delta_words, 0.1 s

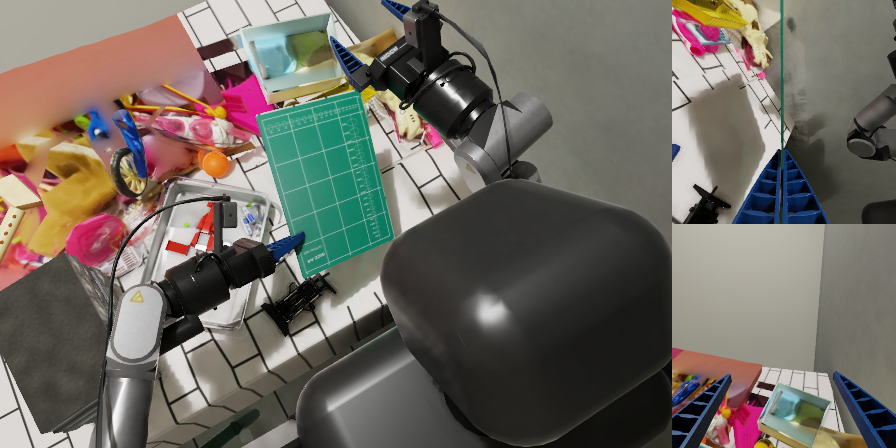R 40 595 486, -65 9 75, 75 1 66, 101. L -68 799 203, 79 31 53, 51 -81 -29, 2. Camera 1004, 0 96 27, 100 0 0

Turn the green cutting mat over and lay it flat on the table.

R right 0 L right 0 tipaway 12 cw 5 tipleft 9 close 2
